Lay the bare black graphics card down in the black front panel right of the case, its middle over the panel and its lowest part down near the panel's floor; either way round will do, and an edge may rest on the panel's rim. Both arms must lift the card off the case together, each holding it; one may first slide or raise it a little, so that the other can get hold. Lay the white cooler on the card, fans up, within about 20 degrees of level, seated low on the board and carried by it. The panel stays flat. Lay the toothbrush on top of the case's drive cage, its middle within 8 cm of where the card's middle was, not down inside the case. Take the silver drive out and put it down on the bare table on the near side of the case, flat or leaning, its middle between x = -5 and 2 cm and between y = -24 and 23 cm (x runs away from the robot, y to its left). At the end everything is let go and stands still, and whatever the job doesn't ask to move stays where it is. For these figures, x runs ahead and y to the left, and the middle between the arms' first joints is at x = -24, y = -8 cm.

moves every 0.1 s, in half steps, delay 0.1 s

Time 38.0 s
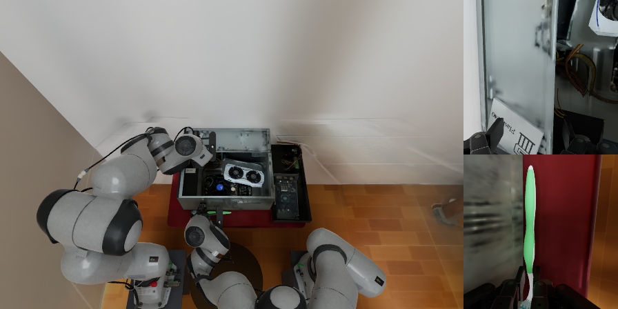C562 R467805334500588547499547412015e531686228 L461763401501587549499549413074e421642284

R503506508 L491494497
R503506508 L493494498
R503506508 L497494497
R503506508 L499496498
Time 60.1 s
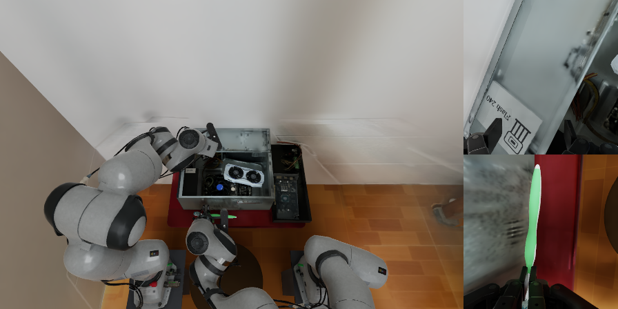C562 R473783325501588547499547412007e548677217 L464764403502590544541540418077e423643287

L502498499501508504500
L501492502
L501484504503504503500
L500478506505504503500
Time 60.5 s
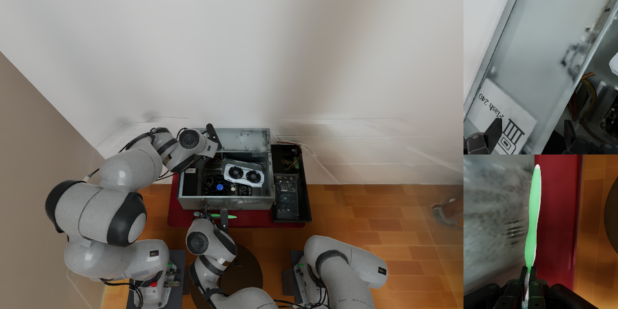C562 R473783325501588547499547412007e548677217 L464767402502591542541538417077e422643289

L500476506505504503500
L500476506505504503500
L499478504505502503500
L499482503
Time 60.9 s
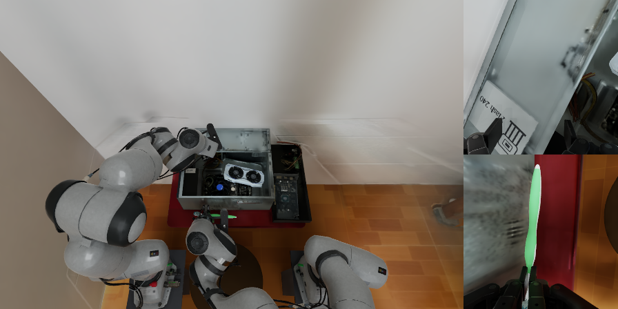C562 R473783325501588547499547412007e548677217 L465766403503590543539538416077e422643289

L496486499
L495490497
L494496496
L494498496
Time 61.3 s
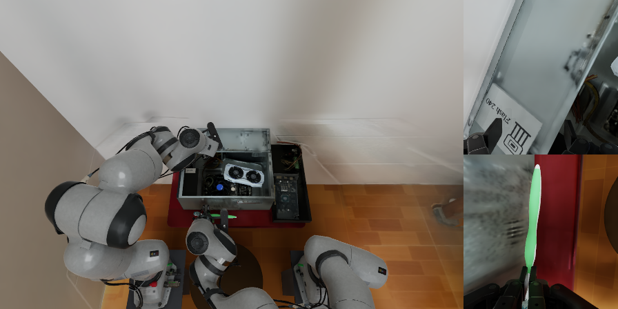C562 R473783325501588547499547412007e548677217 L465764404503590544539540417077e423643288

L494500496
L494502496
L494504496
L497504497
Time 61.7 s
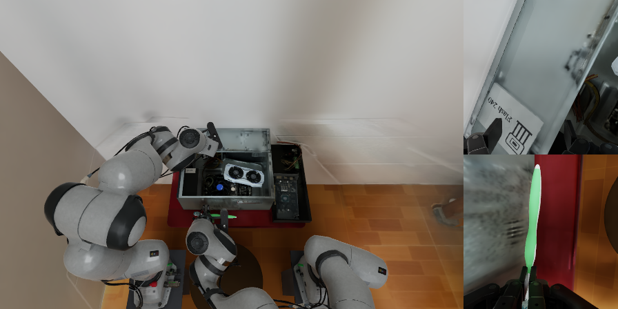C562 R473783325501588547499547412007e548677217 L465764403502590544539540417077e423643287

L497504497
hold
hold
hold
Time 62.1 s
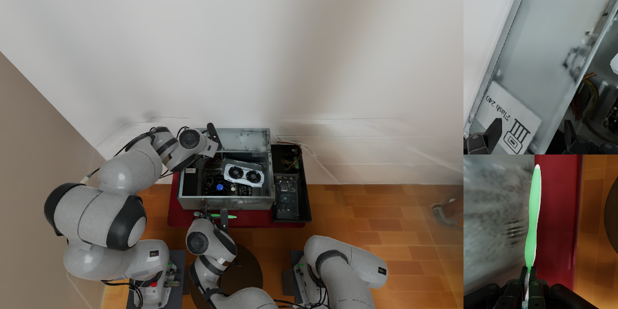C562 R473783325501588547499547412007e548677217 L464764403502590544539540417077e423643287

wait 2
L500492500
L501482496
L499464492
L501450485
L502452480
L504458480
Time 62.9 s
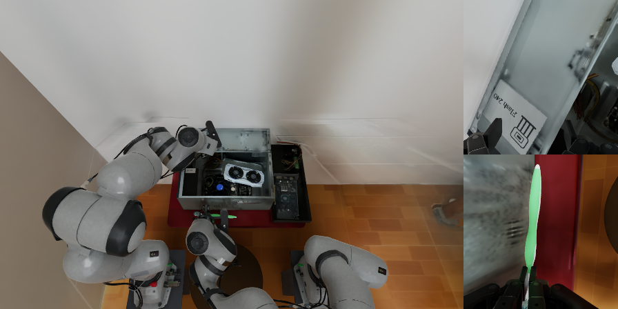C562 R473783325501588547499547412007e548677217 L464760403502590544540540418077e423642283

L504476486499500498500
L504490492498496494500
L502502506498482488500
L503508514497472480500
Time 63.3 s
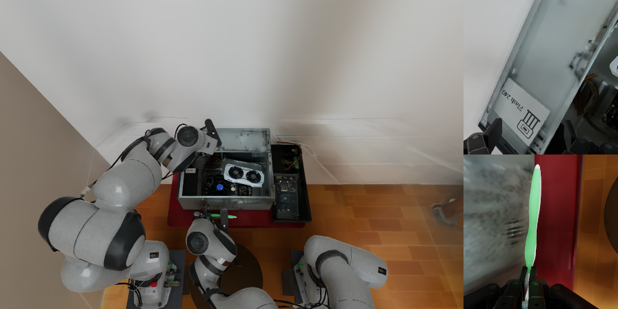C562 R473783325501588547499547412007e548677217 L464755401501589546542541419077e424642278

L503510527499454471500
L503512539501442464500
L505512551500434458500
L512516559502432455500
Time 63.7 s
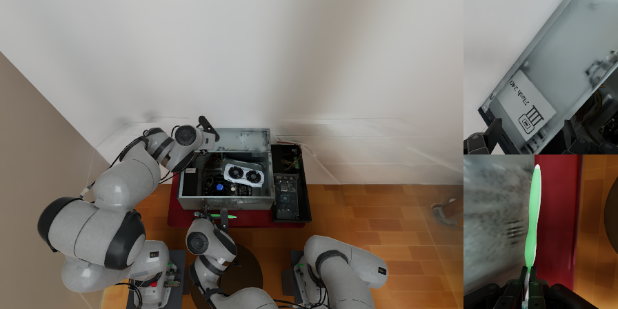C562 R473783325501588547499547412007e548677217 L461755403500589546565535432077e424642278

L514518567502432455500
L517522570502432455500
L519522570502436457500
L520522567502442457500
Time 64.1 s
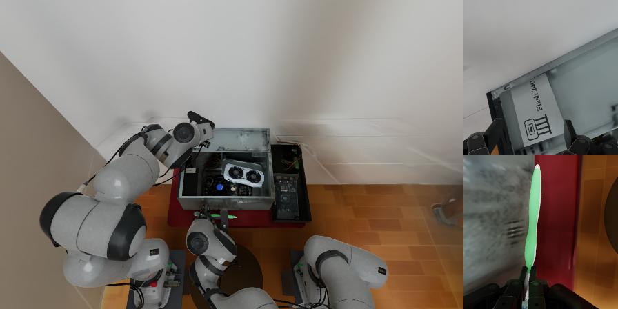C562 R473783325501588547499547412007e548677217 L459755408500587549590521463077e423642282

L522520560502452463500
L522518554500460468500
L522516545500472475500
L522514539500482481500
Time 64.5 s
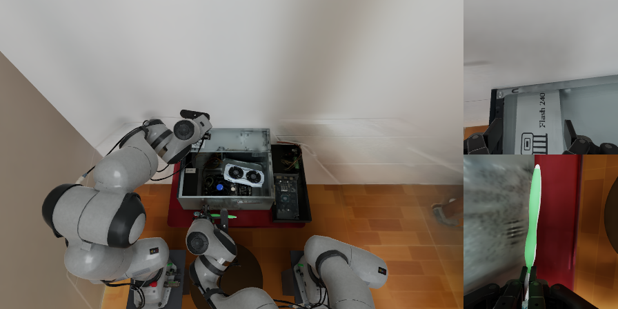C562 R473783325501588547499547412007e548677217 L459756413500587550599507489077e422643288

L520514533500492487500
L518514528499496492500
L519514525499500492500
L518514523500502494500
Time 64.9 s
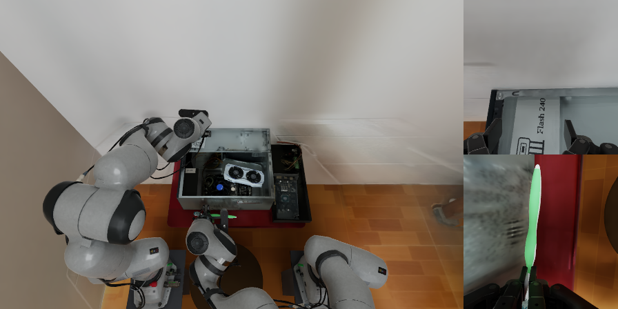C562 R473783325501588547499547412007e548677217 L459756415500586550600503495077e421643290

L518514523500502494500
L516516522500502494500
L514516516
L510514509
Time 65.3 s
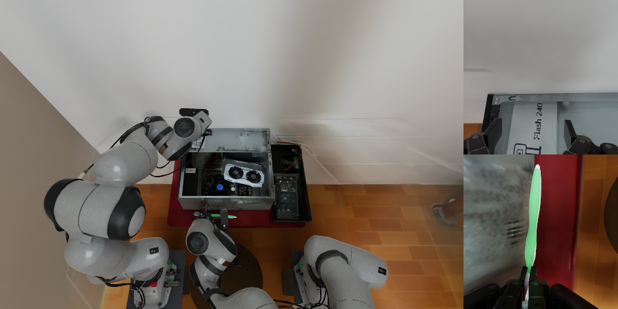C562 R473783325501588547499547412007e548677217 L460757417502586551600501495077e421644292

L505508503
hold
L501494496
L498492494
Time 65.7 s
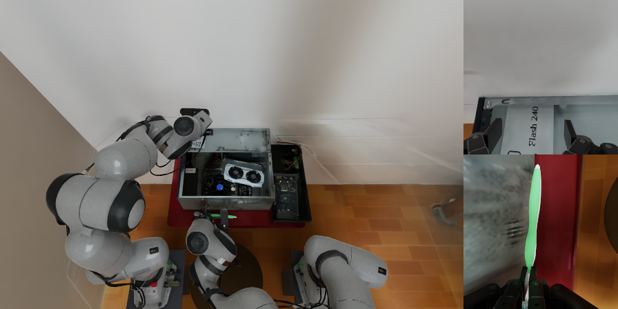C562 R473783325501588547499547412007e548677217 L462759418504587550600499494077e420644295

L496492495
L494494494
L492494494
L494494494
L494494494
L494494494
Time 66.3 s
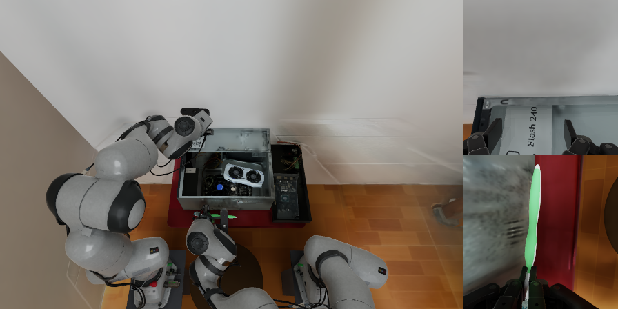C562 R473783325501588547499547412007e548677217 L462759419504586550600499494077e420644295

L494496494
L496500493
L495502491
L496504493
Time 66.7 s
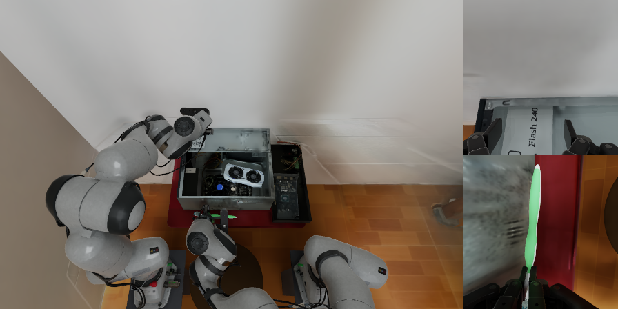C562 R473783325501588547499547412007e548677217 L462758418504586551600499494077e420644294

L497502497
hold
hold
hold
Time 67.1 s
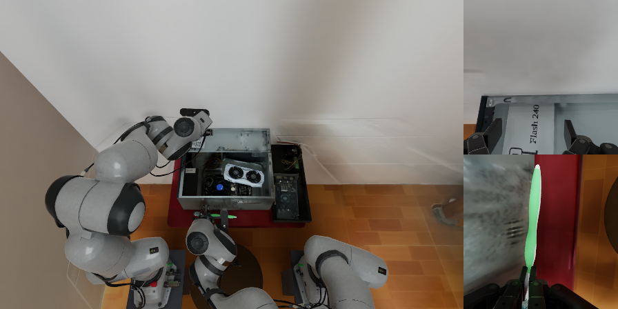C562 R473783325501588547499547412007e548677217 L461758418503586551600500494077e420644294

L498510507
L498518511498500501500
L497526516
L498534518
L502536518
L504538518
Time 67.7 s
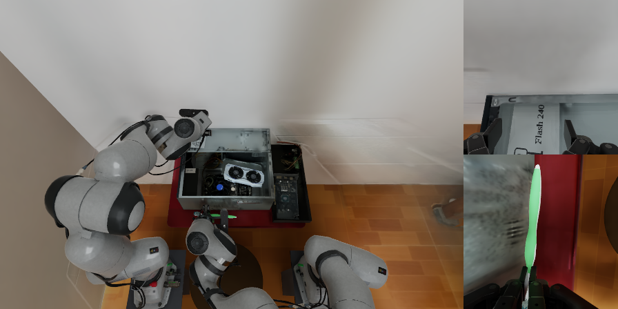C562 R473783325501588547499547412007e548677217 L460758418501586551600501495077e420644294

L510538518496502495500
L513538519496502495500
L515536520498504494500
L520534521498504494500
